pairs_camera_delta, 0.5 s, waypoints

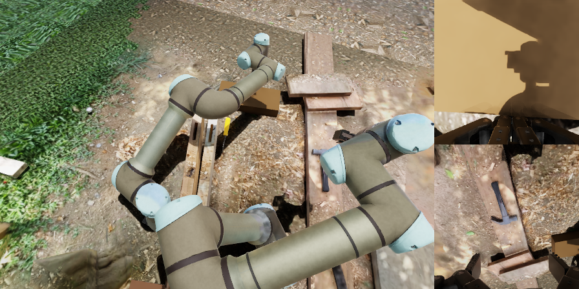R 425 2 749, 21 7 98, -91 -35 22, 87. L 232 -330 1412, 6 57 82, -97 -15 17, 0. Camera 1074, 0 -52 -85

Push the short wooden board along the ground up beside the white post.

R: grip=+1 | L: position x=+4 y=+20 z=-27 rotation rx=+0.0 ry=+2.9 rz=+4.2
